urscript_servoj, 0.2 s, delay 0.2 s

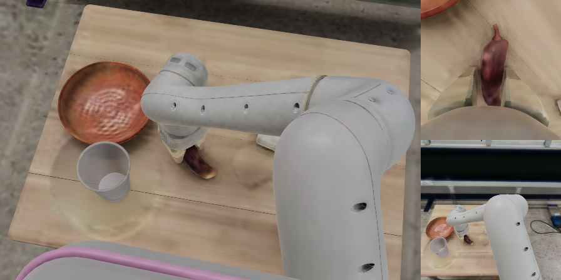R joints 22 52 42 83 -38 60 -152, 564 170 19, 1 0 -100, 70 -71 1, 42. Camera 131 43 1068, 40 7 -91, 17 -98 0
servoj([0.3857, 0.9124, 0.7284, 1.4439, -0.6719, 1.0529, -2.6545])
rq_move(182)

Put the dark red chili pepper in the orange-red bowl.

servoj([0.3860, 0.9151, 0.7282, 1.4389, -0.6660, 1.0559, -2.6616])
rq_move(255)
